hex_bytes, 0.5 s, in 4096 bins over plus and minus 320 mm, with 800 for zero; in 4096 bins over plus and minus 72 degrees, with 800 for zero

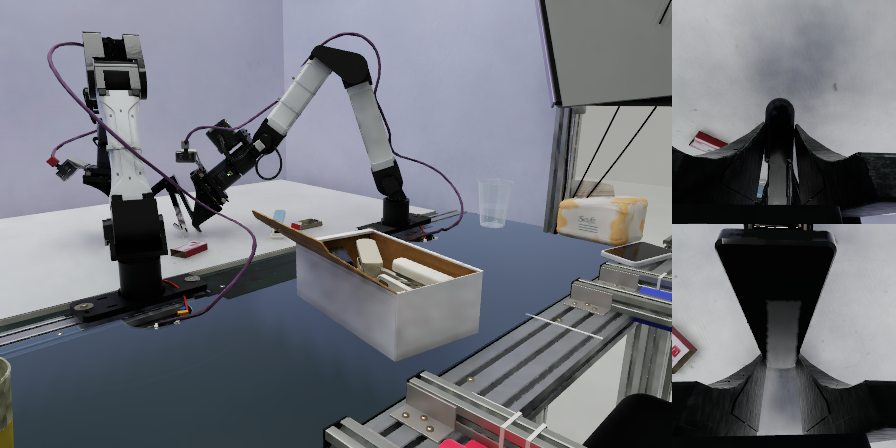R -326 290 1164, -76 60 -23, -27 3 96, 31. L -472 260 1128, -12 99 -8, -25 4 97, 29. Camera 331, 0 25 97, 100 0 0

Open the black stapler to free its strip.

80F8037E08018497FCFFF7C47FC7EF803793806FFF
